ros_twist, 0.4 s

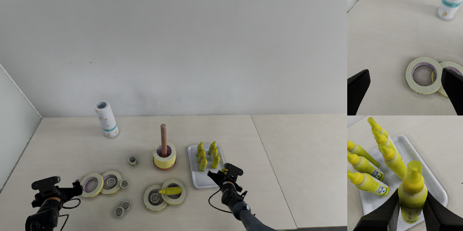R 278 -323 100, 74 -14 -66, -40 -88 -26, 30. L 204 365 198, 71 26 -66, 31 -95 -4, 99. Camera -92 -54 963, 66 -4 -75, -4 -100 2

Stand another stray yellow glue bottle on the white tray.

right_twist: {linear: {x: 0.050, y: 0.031, z: 0.006}, angular: {x: -0.58, y: -0.34, z: 0.06}}
right_gripper: {position: 0.000}
left_twist: {linear: {x: 0.000, y: 0.000, z: 0.000}, angular: {x: 0.00, y: 0.00, z: 0.00}}
left_gripper: {position: 0.099}
